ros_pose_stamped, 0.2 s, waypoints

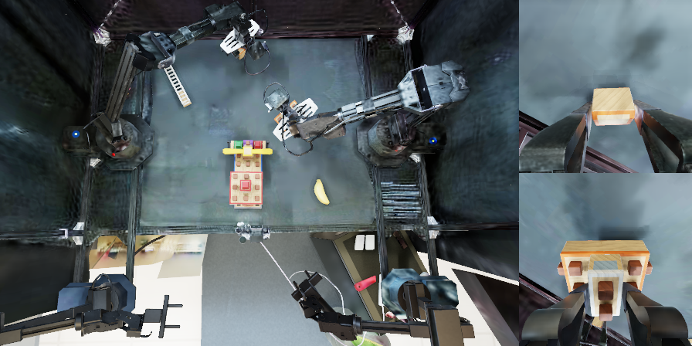R 60 -117 102, 52 8 -85, -60 74 -30, 31. L 344 53 30, 0 2 -100, -68 74 2, 30. Camera -310 -5 1035, 19 -1 -98, -1 -100 1
right_pose: {position: {x: 0.0604, y: -0.1171, z: 0.1023}, orientation: {x: -0.354, y: 0.895, z: -0.061, w: 0.264}}
right_gripper: {position: 0.0309}
left_pose: {position: {x: 0.3444, y: 0.0534, z: 0.0302}, orientation: {x: -0.363, y: 0.932, z: 0.009, w: 0.001}}
left_gripper: {position: 0.0305}

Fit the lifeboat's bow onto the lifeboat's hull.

right_pose: {position: {x: 0.0589, y: -0.1213, z: 0.1053}, orientation: {x: -0.405, y: 0.865, z: -0.078, w: 0.285}}
right_gripper: {position: 0.0195}
left_pose: {position: {x: 0.3202, y: 0.0301, z: 0.0740}, orientation: {x: -0.362, y: 0.931, z: -0.031, w: 0.015}}
left_gripper: {position: 0.0190}
